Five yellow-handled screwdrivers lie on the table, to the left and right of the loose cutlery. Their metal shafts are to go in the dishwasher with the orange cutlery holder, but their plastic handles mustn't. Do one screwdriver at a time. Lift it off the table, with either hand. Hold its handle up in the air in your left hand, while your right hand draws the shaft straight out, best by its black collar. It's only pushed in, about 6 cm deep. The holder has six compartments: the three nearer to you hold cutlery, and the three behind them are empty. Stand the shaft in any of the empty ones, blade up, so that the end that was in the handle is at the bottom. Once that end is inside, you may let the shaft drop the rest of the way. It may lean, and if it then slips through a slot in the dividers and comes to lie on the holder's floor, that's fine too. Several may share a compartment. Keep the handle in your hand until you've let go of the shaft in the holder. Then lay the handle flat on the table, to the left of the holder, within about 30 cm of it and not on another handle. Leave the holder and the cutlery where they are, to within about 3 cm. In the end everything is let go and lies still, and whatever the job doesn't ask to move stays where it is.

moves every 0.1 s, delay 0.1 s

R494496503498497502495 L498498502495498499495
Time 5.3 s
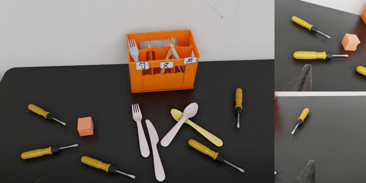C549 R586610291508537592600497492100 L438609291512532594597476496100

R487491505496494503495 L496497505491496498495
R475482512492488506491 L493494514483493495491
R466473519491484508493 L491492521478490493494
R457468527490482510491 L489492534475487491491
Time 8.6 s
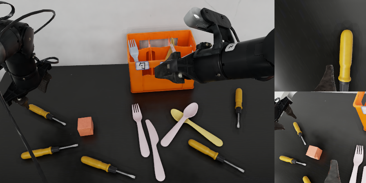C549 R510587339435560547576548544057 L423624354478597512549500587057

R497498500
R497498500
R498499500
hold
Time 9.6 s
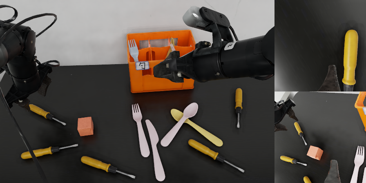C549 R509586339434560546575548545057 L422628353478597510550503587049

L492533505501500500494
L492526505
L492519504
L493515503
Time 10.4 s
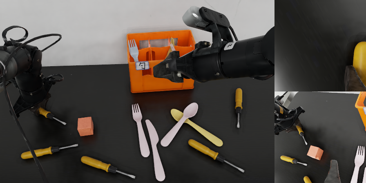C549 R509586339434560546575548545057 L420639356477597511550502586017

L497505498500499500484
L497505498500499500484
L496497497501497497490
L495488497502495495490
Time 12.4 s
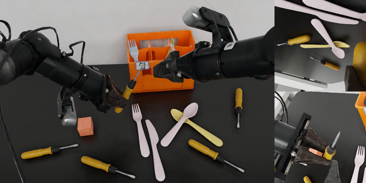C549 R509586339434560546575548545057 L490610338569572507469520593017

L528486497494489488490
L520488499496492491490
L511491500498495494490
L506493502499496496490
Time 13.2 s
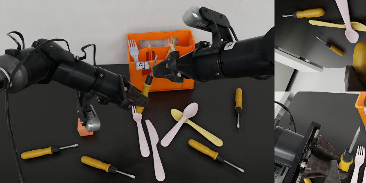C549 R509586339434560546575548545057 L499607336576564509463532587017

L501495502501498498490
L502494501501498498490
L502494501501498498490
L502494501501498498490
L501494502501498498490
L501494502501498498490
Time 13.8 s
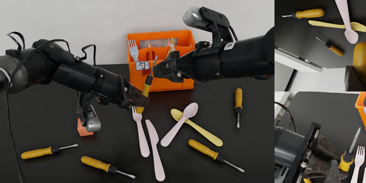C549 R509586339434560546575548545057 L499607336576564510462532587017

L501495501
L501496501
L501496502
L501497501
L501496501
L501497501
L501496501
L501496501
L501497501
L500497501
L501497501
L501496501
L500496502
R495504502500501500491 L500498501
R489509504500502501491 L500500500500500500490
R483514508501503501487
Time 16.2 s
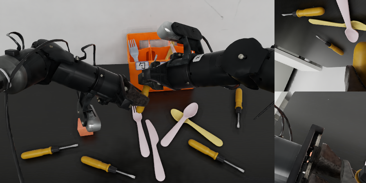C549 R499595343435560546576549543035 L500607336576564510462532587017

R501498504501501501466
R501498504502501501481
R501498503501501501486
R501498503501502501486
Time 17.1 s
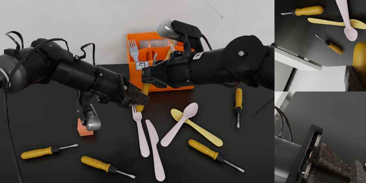C549 R499594344434560545575549544015 L499606337577563511462531587017

R517455524502503501490 L500503498
R518452525503503501490 L499506497
R520464530507504497490 L500505497
R522475536511506494490 L499504498
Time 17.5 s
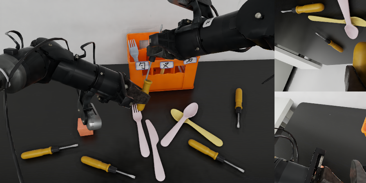C549 R503580351434558548575549545015 L500605337577563511462531587017

R528485550516508489490 L495505503504504504490
R533491562520510485490 L490506507508508507490
R536491571523511484490 L482508514515515512490
R538488574525512484490 L475509519521521517490
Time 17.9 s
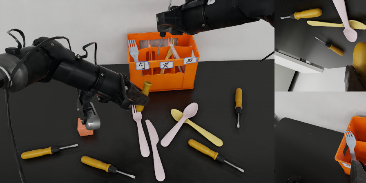C549 R511576369446556563584527547015 L499607337574567509468523592017

R541494570523512485490 L469511523524525521490
R543500565520512486490 L465512525525528523490
R532515553514509489490 L464513525525529524490
R520526542509506491490 L464514525524530525490
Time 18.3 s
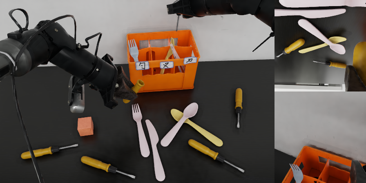C549 R523578390463549579591502541015 L490610345559580509496491600017

R509530529504504495490 L464515525523530525490
R503529520501503498490 L464516526521531526490
R502525515499503500490 L465517526519532527490
R502523512498504502490 L465517525518532528490
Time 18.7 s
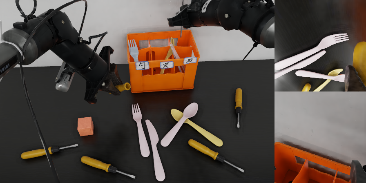C549 R524591397467552579592498540015 L481615352542590513530473591017

R503516509499503502490 L467519524516533528490
R503511507499503502490 L469520524515534529490
R503502505 L471522523513534529490
R503496504 L473524522511535529490
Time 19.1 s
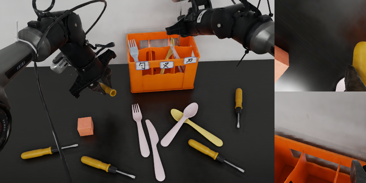C549 R524599398469556577593500538015 L471622358519597516569475568017

R503493504503501501514 L477524522509533527490
R503492504503501501514 L482524520507531525490
R505485501502503503511 L488522516505523518490
R508477498502504507500 L492521513504517512490
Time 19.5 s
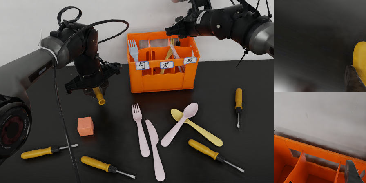C549 R524599398469556577593501537027 L465632363496598520594497533017

R507473480496507512500 L495518509503509506490
R506471464491508515500 L496518507503505503490
R503477444484510519500 L497516505502502502490
R499484431480510520500 L497515505
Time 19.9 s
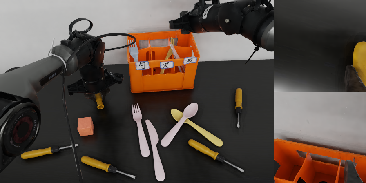C549 R526591389468558575595516528028 L464638364494597521596501526017

R493490423478510521510 L497509505
R490492421478511522510 L497505505
R488496423478511522510 L497504504502500501516
R487499424478511522506 L497504503501500501516
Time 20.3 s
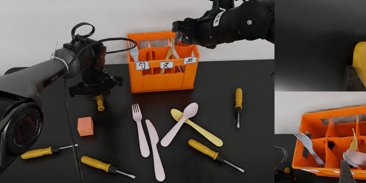C549 R523588367462566565591539513038 L464639365493597522597501526018

R485503432479510520509 L496504503501500500512
R484506439481509518507 L497503503
R485509452484508515509 L496496502501505499500
R486511462486507512506 L494489500501510499500
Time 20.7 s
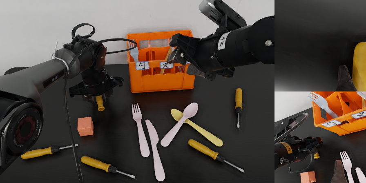C549 R516589343453570554580560491051 L464639365493597522597501524031

R490510474490506509500 L488479492500520498500
R493507483493505507500 L481469486499526496500
R497502491496503504500 L473462481500531495500
R500498497499502503500 L468461478501533495500
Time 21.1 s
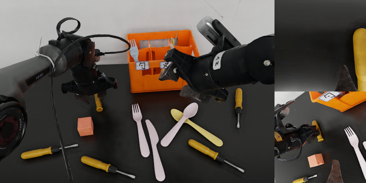C549 R512593336451573548575564481054 L460632360502598520600498498031

R501497499 L465467472501534496505
R502497499 L464474468500535497505
R502497500 L465484464500535498507
R502497500 L465491462500535498505
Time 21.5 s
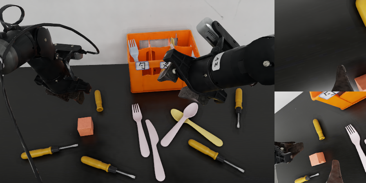C549 R512593336450572548574564480054 L450623351513598517593494465037

R502497500 L465496461501535497506
R502497500 L464498461502535497505
R502497500 L465497462505535497507
R502497500 L466497462506534497505
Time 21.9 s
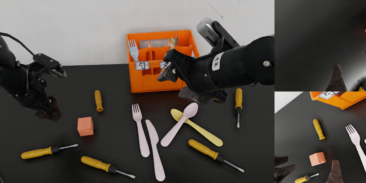C549 R512593336450572548574564480054 L438622339522597511572492431045

R502498500 L468499464507533497506
R502499500 L469502465508533497505
L475505469507529497507
L480507473506525496505
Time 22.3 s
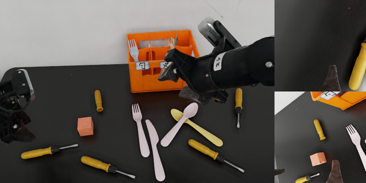C549 R512592335450572548574565480054 L427622326529595508537496407054

L487506480504518497500
L491505486503513497500
L495502492502507498500
L498500496501503498500
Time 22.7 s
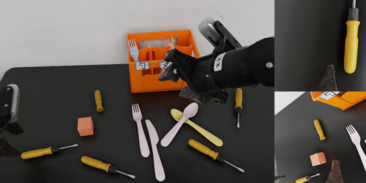C549 R513592335450572549574565480054 L423624321532595506520499402056

L499499497
L500499497
L499499498
L499499498
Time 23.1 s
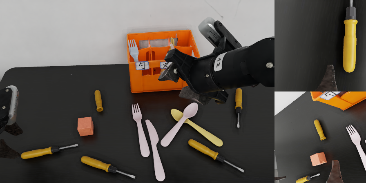C549 R513592335450572549573565480054 L423624321533594506519499402056

L499499498
L499499498
L499500498
L499499498
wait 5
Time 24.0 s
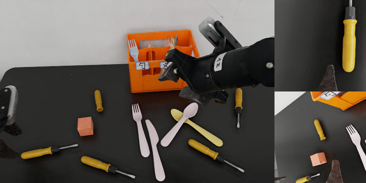C549 R513592335450572549573565480054 L423624321533594506519499402056

hold
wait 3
L502509500501500500495
L504519500501500500495
L506529502501500500491
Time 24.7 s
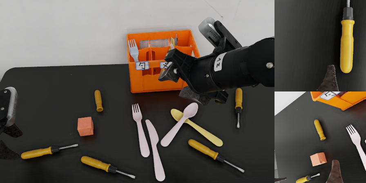C549 R513592335450572549573565480054 L424626319535594505519498402052

L507536505501501501494
L507533505501501501494
L507528505
L505521505
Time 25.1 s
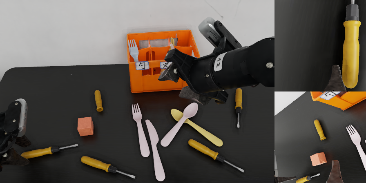C549 R513592335450572549573565480054 L426635319535594506519499402043

L504518505
L502513504500500501460
L501508503500500501460
L501506502500500501473
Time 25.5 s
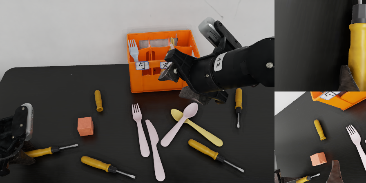C549 R513592335450572549573565480054 L427639320535594506519499402017

L501505502500500501484
L501505502500500501484
L500505502500500501484
L504496501500500499490
L508488501501500498490
L521475502501499493490
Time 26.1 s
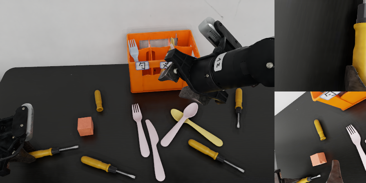C549 R513592335450572549573565480054 L427638320535593506519500402017

L532465503501498489490
L548460510501495484490
L557460517501492482490
L565464519499491480490
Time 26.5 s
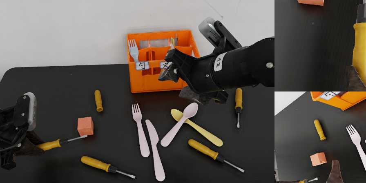C549 R513592335450572549573565480054 L440627322548587509523498403017

L569467518497490479490
L572470517495490479490
L573472516494490479490
L573474517494491479490
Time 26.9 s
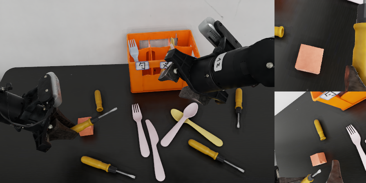C549 R513592335450572549573565480054 L464617326566574511531487406017

L572477518493490479490
L565483520493490482490
L559487522493490484490
L548489518494492487490
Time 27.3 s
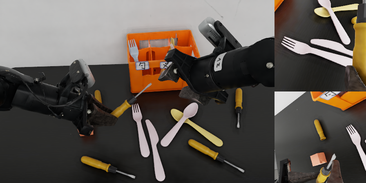C549 R513592335450572549573565480054 L486611330580559512535472410017

L541491514495494490490
L529493509497496493490
L522495506498497496490
L512497505499498498490
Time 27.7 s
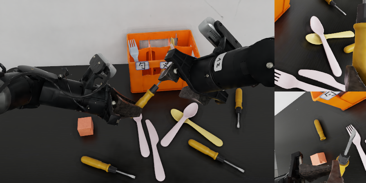C549 R513592335450572549573565480054 L497608332585552513535465413017

L507499505
L504501505
L503501505
L503501505
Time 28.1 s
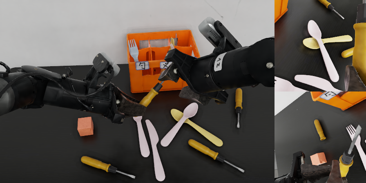C549 R513592335450572549573565480054 L498608332585551513535464413017

L503501505
L503501505
L503501505
L502501504
L501501502
hold
